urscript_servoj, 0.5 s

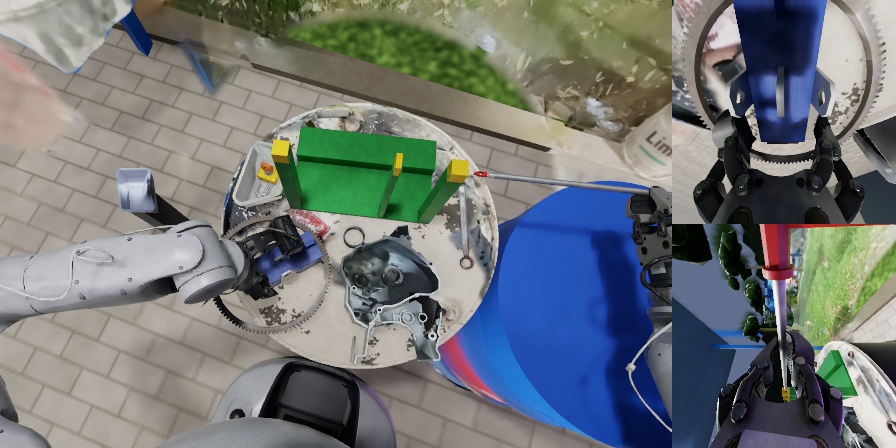R joints 10 -8 -25 -92 89 -24 6, 575 -414 250, 96 28 0, 0 0 -100, 10. L joints 32 -31 -17 -125 25 18 -72, 309 173 36, 14 -15 -98, -70 -71 1, 85. Camera 233 -4 805, 27 8 -96, 28 -96 0
servoj([0.1769, -0.1451, -0.4450, -1.6088, 1.5481, -0.4220, 0.0998]) # right
rq_move(235) # right
servoj([0.5633, -0.5448, -0.2884, -2.1755, 0.4392, 0.3139, -1.2501]) # left
rq_move(76) # left

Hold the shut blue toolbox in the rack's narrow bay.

rq_move(255) # right
servoj([0.5378, -0.5516, -0.2467, -2.1591, 0.4360, 0.3179, -1.2284]) # left
rq_move(83) # left
